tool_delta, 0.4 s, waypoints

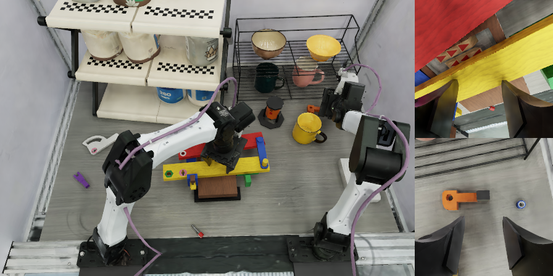R 437 888 676, 16 59 79, 98 -2 -18, 50. L 29 850 435, 8 98 17, 90 0 -44, 57. Camera 953, -1 85 53, 100 1 0

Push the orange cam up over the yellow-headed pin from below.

R500497506504503499501 L498503508499498500499
